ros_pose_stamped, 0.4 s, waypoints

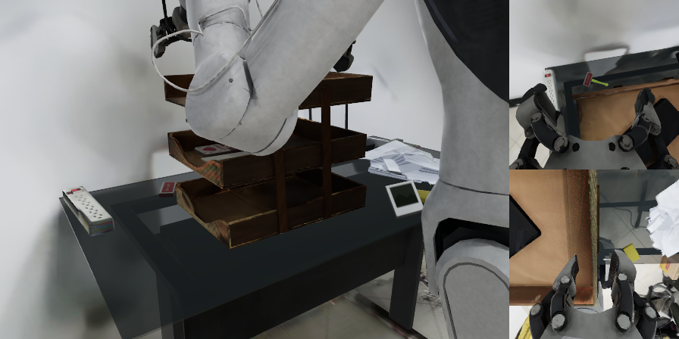R 428 -66 321, 24 0 -97, -2 -100 0, 48. L 558 244 368, 81 -12 -58, -14 -99 1, 120. Camera -272 606 389, 79 -52 -32, -55 -84 -1
right_pose: {position: {x: 0.4283, y: -0.0657, z: 0.3215}, orientation: {x: -0.992, y: 0.010, z: -0.123, w: 0.001}}
right_gripper: {position: 0.0477}
left_pose: {position: {x: 0.5584, y: 0.2436, z: 0.3681}, orientation: {x: 0.887, y: -0.061, z: 0.457, w: 0.038}}
left_gripper: {position: 0.1202}

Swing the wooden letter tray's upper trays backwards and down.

right_pose: {position: {x: 0.4287, y: -0.0658, z: 0.2956}, orientation: {x: -0.993, y: 0.009, z: -0.119, w: 0.001}}
right_gripper: {position: 0.0050}
